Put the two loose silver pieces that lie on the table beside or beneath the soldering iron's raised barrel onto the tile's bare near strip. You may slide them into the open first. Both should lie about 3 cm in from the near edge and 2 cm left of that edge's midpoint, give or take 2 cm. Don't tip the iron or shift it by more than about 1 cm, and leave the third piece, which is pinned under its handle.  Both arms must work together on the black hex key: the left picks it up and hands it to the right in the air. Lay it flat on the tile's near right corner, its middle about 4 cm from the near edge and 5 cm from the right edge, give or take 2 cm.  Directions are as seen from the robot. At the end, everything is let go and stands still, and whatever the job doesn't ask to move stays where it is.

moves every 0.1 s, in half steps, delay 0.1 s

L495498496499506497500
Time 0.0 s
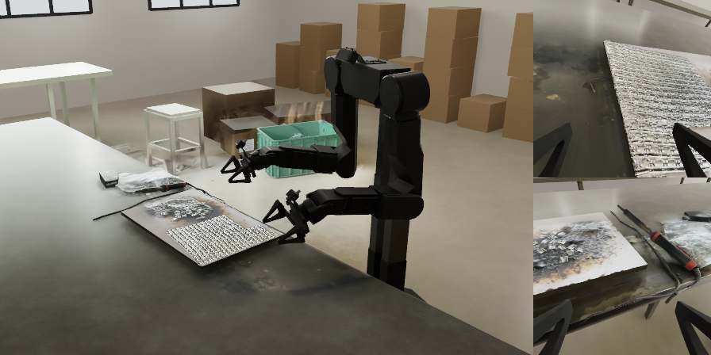C519 R460671747412536469466499594099e570669797 L501675639414540468456473586100e614670678

L493496491496514494500
L487492476490524492489
L481486465486530491489
L478486460487530489487
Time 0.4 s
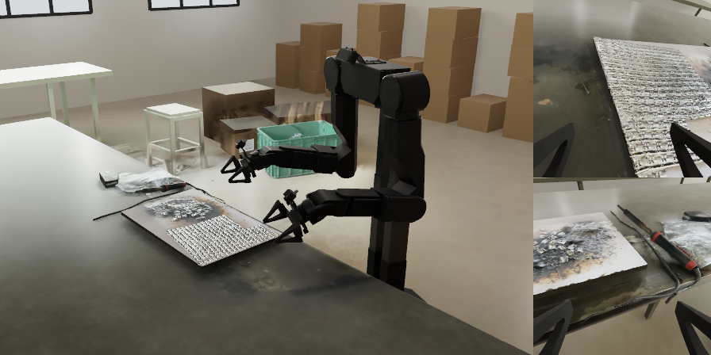C519 R460671747412536469466499594099e570669797 L499674637412543481469478592087e614669669

L478490467488532487493
L477492468488532487488
L479494465488532487492
L479496465488532487488
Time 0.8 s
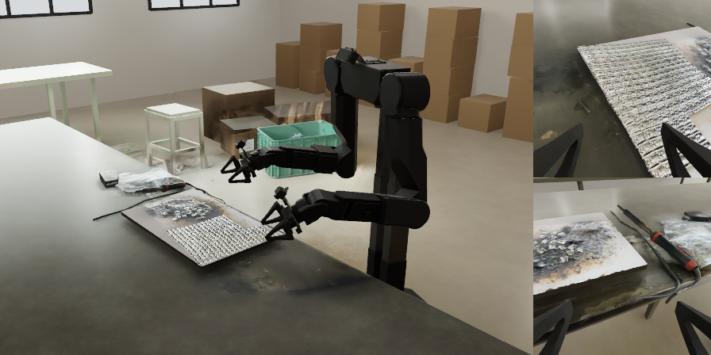C519 R460671747412536469466499594099e570669797 L495671633413549499491485598072e611664651

L481498463488532485493
L481502463488532485488
L481504463486530486492
L485510465488530485488
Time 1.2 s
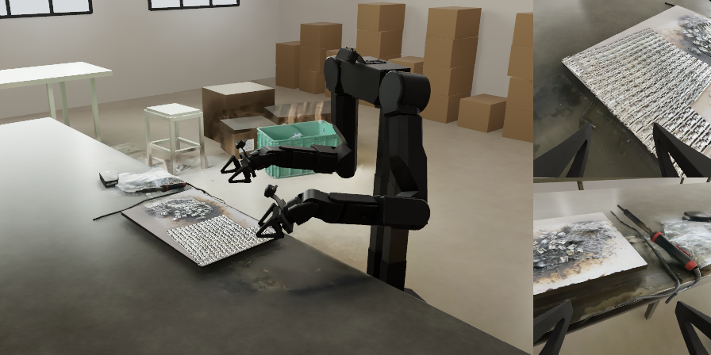C519 R460671747412536469466499594099e570669797 L491669629418555516514493599055e605656635

L486514467488530485493
L481522457488530485495
L480528455491528484500
L487524459494514487500
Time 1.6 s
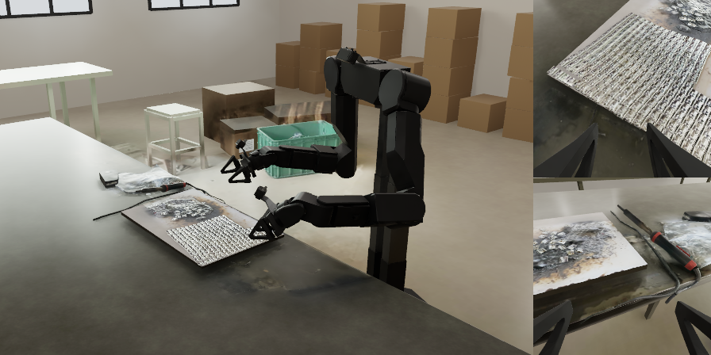C519 R460671747412536469466499594099e570669797 L487671625429563531538498592047e597648624

L493526466495510490500
L497530478495514492500
L496532471493510489500
L496516471494508494500
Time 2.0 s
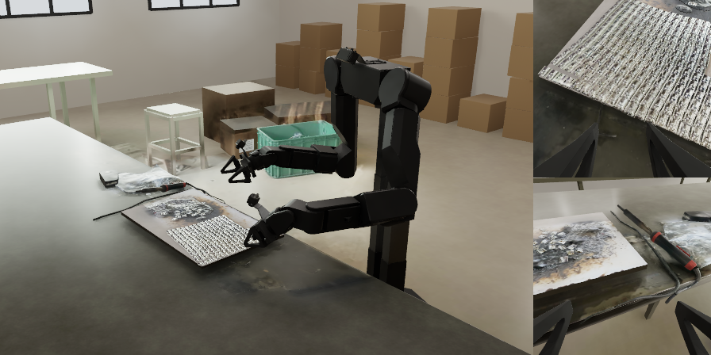C519 R460671747412536469466499594099e570669797 L485676623434566536547498588047e591643619

L499514474494506494500
L502518477496504494500
L501516479496506494500
L502516477496506494500
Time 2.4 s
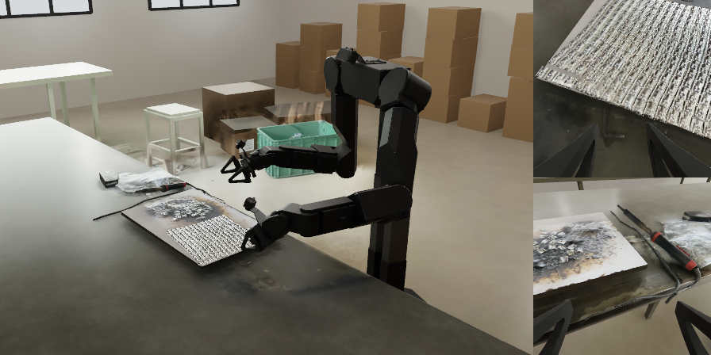C519 R460671747412536469466499594099e570669797 L484678622438568539552498586047e587640617

L498514476496504494500
L502510477496500494500
L504506482
L507502488
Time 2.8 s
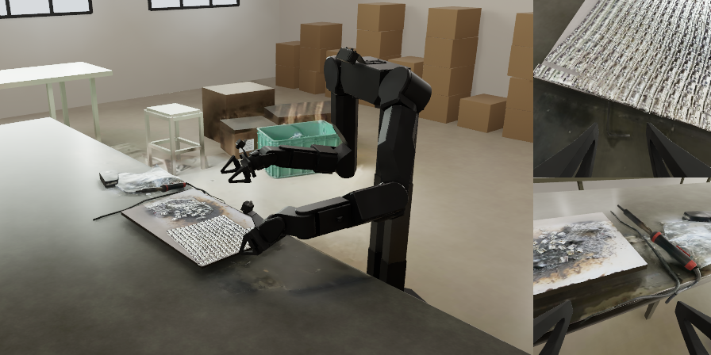C519 R460671747412536469466499594099e570669797 L483680620440569539553499585047e584638616

L506502489
L506502489
L506502489
L506502489
L506502489
L506502489
L506502489
L506502489
L503502492
hold
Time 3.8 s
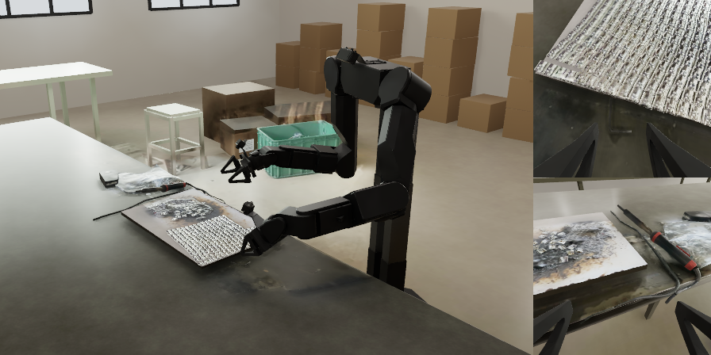C519 R460671747412536469466499594099e570669797 L484680619440570538553499585047e584637616

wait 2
L497506497
L494510498
L491510501
L490512505
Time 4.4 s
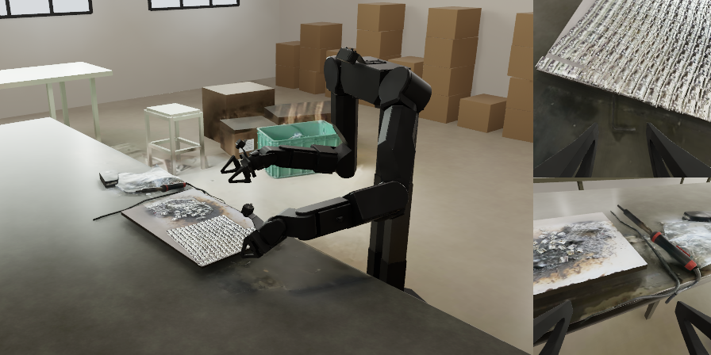C519 R460671747412536469466499594099e570669797 L484682618440571537553500585047e584637616

L487512506
L488514510
L486514514
L487516519
